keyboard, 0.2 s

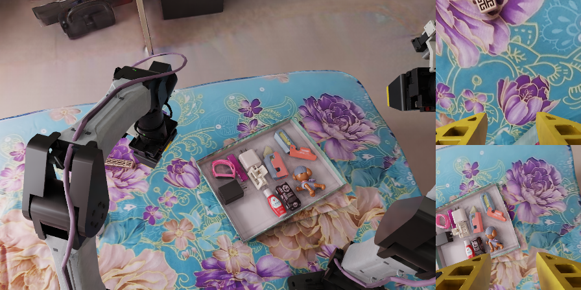R 332 489 392, -22 85 48, 97 17 15, 36. L -141 720 404, -2 100 -3, 44 3 90, 38. Camera 808, 0 86 51, 100 0 0

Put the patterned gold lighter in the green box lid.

R> x1 L> a52 f2 w8 q8 x1
